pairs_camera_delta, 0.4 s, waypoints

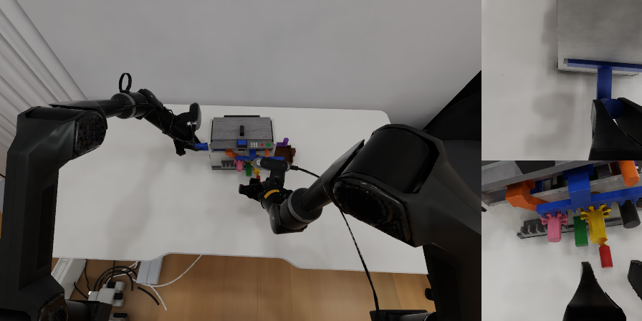R 54 64 676, -18 -23 96, 97 13 22, 39. L -143 -50 771, 50 44 75, 9 83 -54, 16. Camera 684, 0 -54 -84

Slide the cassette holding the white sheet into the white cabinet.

R: position x=+0 y=+0 z=+0 rotation rx=-0.1 ry=+0.0 rz=+0.0 grip=-1 | L: position x=+0 y=-1 z=+0 rotation rx=+0.5 ry=+0.8 rz=+0.1 grip=+15
